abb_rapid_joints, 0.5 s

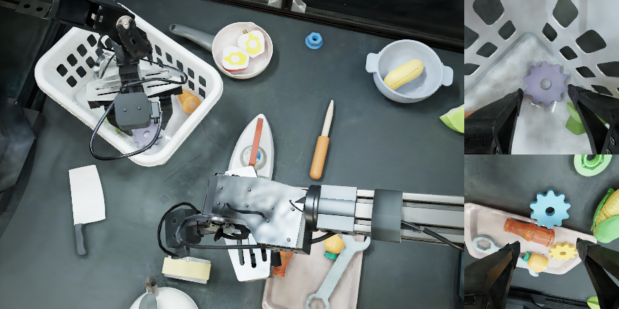R joints 3 29 -7 0 83 -17, -27 -57 68, 2 -28 -96, 94 34 -8, 61. L joints 38 12 36 -29 54 120, 114 192 19, -40 -12 -91, -43 90 6, 51. Camera -117 -24 719, 30 7 -95, 24 -97 0
T_ROB_R: MoveAbsJ [2.8,29.3,-7.2,0.0,83.0,-16.6], vmax, fine, tool0;
T_ROB_R: g_MoveTo 60.6;
T_ROB_L: MoveAbsJ [38.1,12.2,36.5,-28.7,53.9,120.4], vmax, fine, tool0;
T_ROB_L: g_MoveTo 51.2;

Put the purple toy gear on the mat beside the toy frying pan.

T_ROB_L: MoveAbsJ [37.2,7.1,32.4,-26.2,61.6,113.7], vmax, fine, tool0;
T_ROB_L: g_MoveTo 34.1;
